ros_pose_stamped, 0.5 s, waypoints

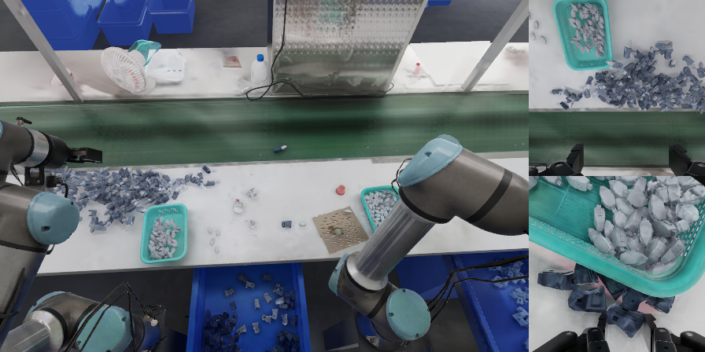R 464 -618 17, 0 1 -100, 87 50 0, 40. L 381 440 428, 48 -1 -88, 2 100 -1, 87. Camera -93 -2 1047, 54 -4 -84, -5 -100 1
right_pose: {position: {x: 0.4637, y: -0.6175, z: 0.0168}, orientation: {x: -0.502, y: -0.865, z: -0.002, w: 0.002}}
right_gripper: {position: 0.0399}
left_pose: {position: {x: 0.3810, y: 0.4396, z: 0.4281}, orientation: {x: 0.006, y: 0.969, z: -0.006, w: 0.247}}
left_gripper: {position: 0.0874}

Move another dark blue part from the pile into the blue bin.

right_pose: {position: {x: 0.4655, y: -0.6185, z: 0.1136}, orientation: {x: -0.501, y: -0.865, z: -0.003, w: 0.003}}
right_gripper: {position: 0.0000}
left_gripper: {position: 0.0876}
